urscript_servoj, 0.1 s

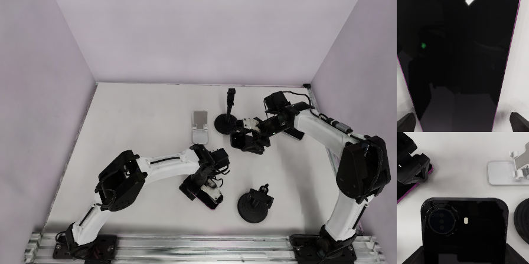R joints 21 110 86 -48 -38 -63, 355 -147 134, -2 66 -75, 100 1 -1, 72. L joints -61 131 102 -62 -2 70, 216 27 18, 2 4 -100, -75 66 2, 94. Camera -103 34 888, 55 -1 -84, 0 -100 1
servoj([0.3695, 1.9275, 1.5065, -0.8446, -0.6709, -1.1019]) # right
rq_move(61) # right
servoj([-1.0583, 2.2846, 1.7781, -1.0896, -0.0307, 1.2209]) # left
rq_move(2) # left

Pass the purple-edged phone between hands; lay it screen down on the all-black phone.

rq_move(173) # right
servoj([-1.0619, 2.2900, 1.7585, -1.0516, -0.0325, 1.2078]) # left
rq_move(0) # left
